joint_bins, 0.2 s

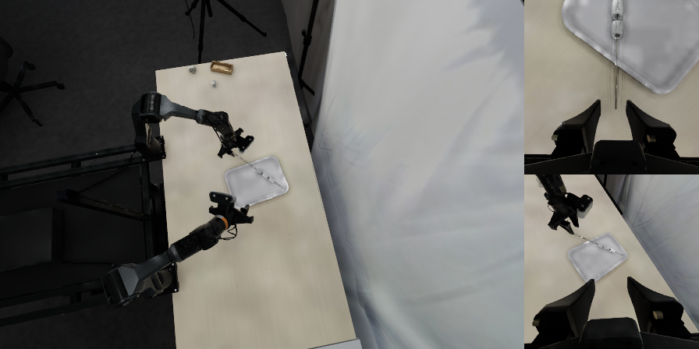R joints 21 92 -76 23 45 -59, 378 -96 254, 45 45 -77, 87 -43 25, 54. L joints -10 111 -75 -12 47 46, 389 203 63, 17 -18 -97, -73 -69 0, 43. Camera 432 -265 1200, 5 28 -96, 98 -18 0

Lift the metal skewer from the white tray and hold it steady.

128 128 127 128 129 128 136 128 128 128 128 128 128 107
